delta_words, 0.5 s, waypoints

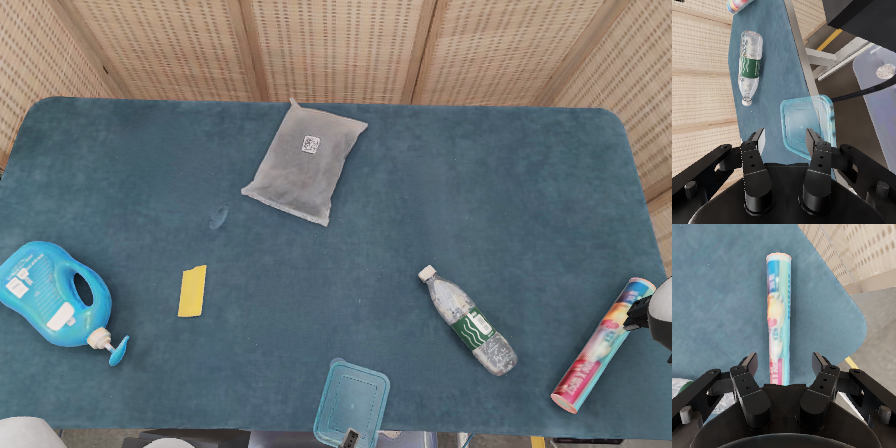R 507 687 85, 1 100 -1, 73 -1 -68, 68. L 24 754 -71, 41 53 74, -24 85 -48, 50. Camera 834, 1 93 38, 100 -1 0

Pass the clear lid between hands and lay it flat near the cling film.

R right 0 tipaway 0 open 1 L left 8 down 24 near 30 tipnear 2 ccw 1 tipleft 2 open 1
